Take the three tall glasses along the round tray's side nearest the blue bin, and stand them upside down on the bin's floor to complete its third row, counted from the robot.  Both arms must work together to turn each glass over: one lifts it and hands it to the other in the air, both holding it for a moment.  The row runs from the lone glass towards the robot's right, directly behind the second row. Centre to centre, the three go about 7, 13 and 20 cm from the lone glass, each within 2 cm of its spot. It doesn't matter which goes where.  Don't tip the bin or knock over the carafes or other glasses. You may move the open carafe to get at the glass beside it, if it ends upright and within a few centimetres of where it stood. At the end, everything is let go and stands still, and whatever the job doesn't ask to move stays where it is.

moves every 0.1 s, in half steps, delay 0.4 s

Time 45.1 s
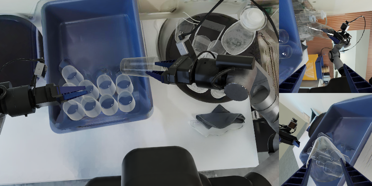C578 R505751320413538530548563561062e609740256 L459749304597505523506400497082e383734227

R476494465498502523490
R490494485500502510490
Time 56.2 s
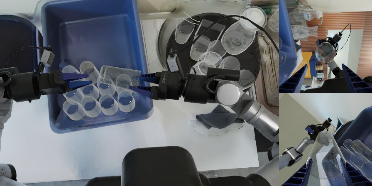C578 R491748310402506519517571568061e610742254 L461747312598500518500400500077e390743238

L531500505
L547500504
L554500505
L550500506
L543500505
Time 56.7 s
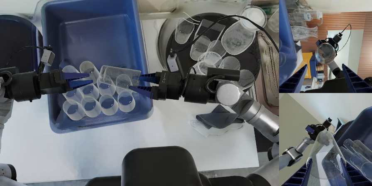C578 R491748310402506519517571568061e610742254 L462747313598500519500400500077e390743238

L531500503
L520498501
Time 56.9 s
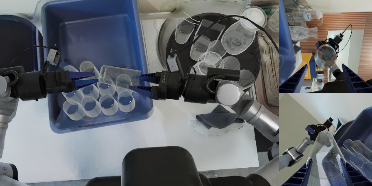C578 R491748310402506519517571568061e610742254 L467747314598500519500400500077e391744239

L510498500500500500460
L506500501500500500460
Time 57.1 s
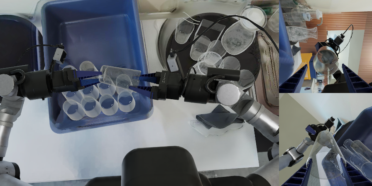C578 R491748310402506519517571568061e610742254 L471748314598500518500400500077e392745240

L502502500498500500460
L502502500498500500460
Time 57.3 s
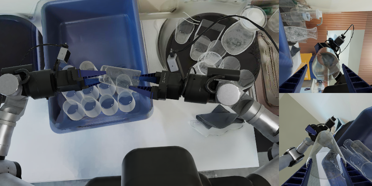C578 R491748310402506519517571568061e610742254 L474748315598500518500400500077e393746241

L502502500498500500460
L502502500500502500460
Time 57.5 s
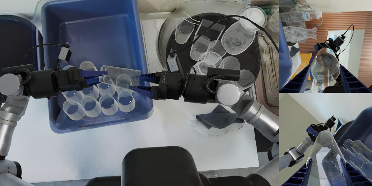C578 R491748310402506519517571568061e610742254 L475747315598500518500400500058e393746241

R500500500498500500524
R500500500498500500524
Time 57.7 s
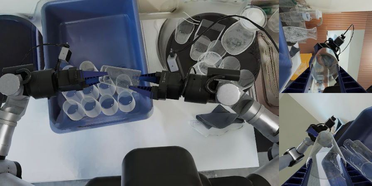C578 R491748310402506519517571568061e610742254 L475747315598500518500400500052e393746241

R519500495499502496520 L494502501503502508490
R541502493499504492500 L487496506508504513490
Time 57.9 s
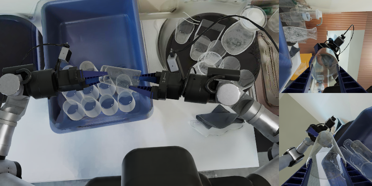C578 R491748310402506519518571568061e610742254 L475747315598500518500400500052e393746241

R570510521496514478500 L486500516515506528490
R589520546495522466500 L488508524521510539490
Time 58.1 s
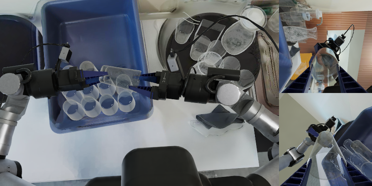C578 R491747310402506519517571568072e610742254 L475748315598501518501400500052e393745241

R580524580496526460500 L491506530523512543490
R565530599495528458500 L495508531523512543490
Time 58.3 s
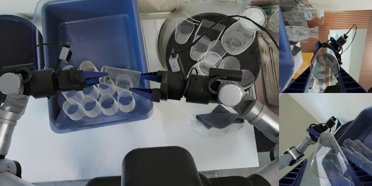C578 R493747309402507520519571568084e612740253 L474748315598504517504400499052e392744242

R561530612497528458500 L497508531523512543490
R561530612495528458500e474450549 L497508533523512543490
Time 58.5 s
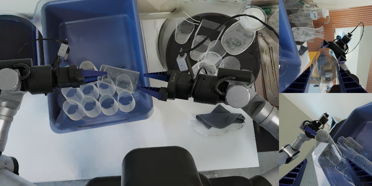C578 R501748312405517525530570565084e616732251 L473750316598515515516402493052e392740245

R561530612495528458500 L497506533523512543490
R560528610496528460500 L497506533523512543490
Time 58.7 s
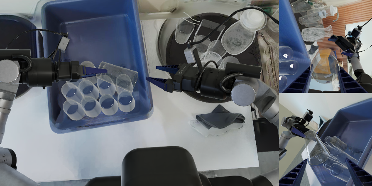C578 R509751321411531534546566560084e618722252 L472752319595529512531406484052e393735250

R562532607495528458496 L497508531523512543490
R562534607495528456500 L499508531523512543490
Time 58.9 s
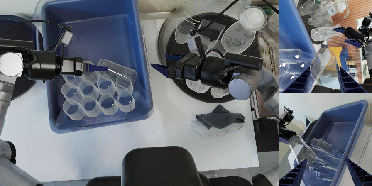C578 R515755332421544542561559553084e616714257 L472754322589544511545414475052e394730255

R562550593493528459500 L499508531523514543490
R562564579493530459500 L501506530523514543490
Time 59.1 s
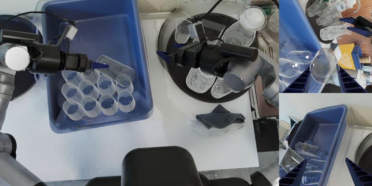C578 R521758344433556548574549546084e612711263 L471755326582557512557425466052e396725259

R561586553493530459500 L501508530524512545490
R554594534494526461500e439538538 L501508528524512545490
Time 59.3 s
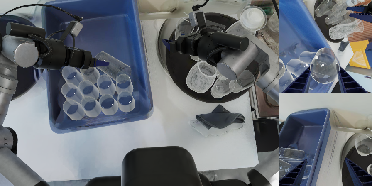C578 R528761355448567553585537537082e606710269 L470757329572568514567438458052e399721262

R541580514495518472500e457538523 L501508528521514541490e537484528
R523556502495514485500 L501506528521512541490e539488526
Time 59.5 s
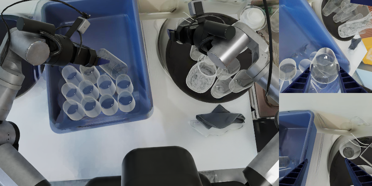C578 R534767364464574556593524527081e599709275 L470759332561578517573453451052e402717266

R514526502499506492500 L501504520515508528490
R506510501 L504500512509508519490
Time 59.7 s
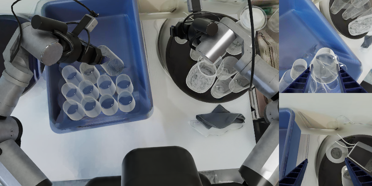C578 R539775369481579558598510517080e593711280 L469760336548585522578470444052e405714269

R506502501 L497500507506504509490
R506502499 L502496502
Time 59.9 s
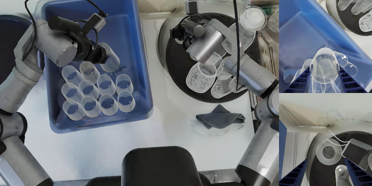C578 R542783370491581557599503511080e589715282 L469762339535590526578487439052e409712271

R506502499 L498494502
R506502501 L498496502
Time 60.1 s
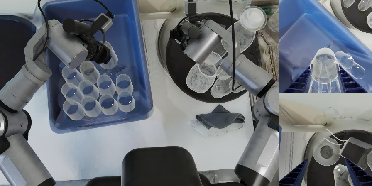C578 R543784370494582557599501510080e587715283 L469762340528591530577497437052e411712273

R504502499 L498496502
L498496502
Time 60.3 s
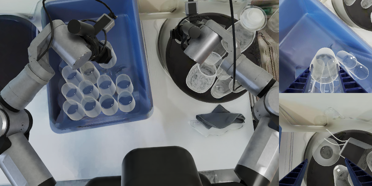C578 R543784370494582557599501510080e588715283 L469762341526592530577500436052e412711273

hold
hold
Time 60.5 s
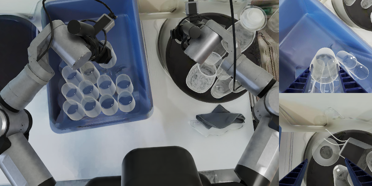C578 R543784370494582557599501510080e588715283 L469762341526592530576500436052e412711273

hold
R501508504 L498520498
R499514506 L497542496
R497522509 L494570489
R496526511498500498500 L494584487
R498528512 L493590485
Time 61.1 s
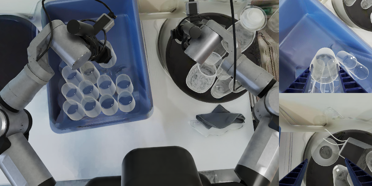C578 R544785370494582557600501510080e588716283 L469762341526591531577500436052e411712273

R498526514 L495588485
R500524512 L496580487
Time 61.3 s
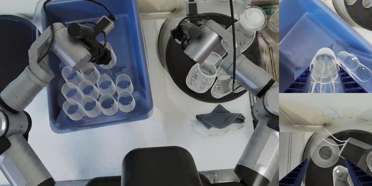C578 R544786371494582557600500510080e587716283 L469767341527591531577500436052e410714272

R500522510 L498572486
R499516508 L500556488e496538490
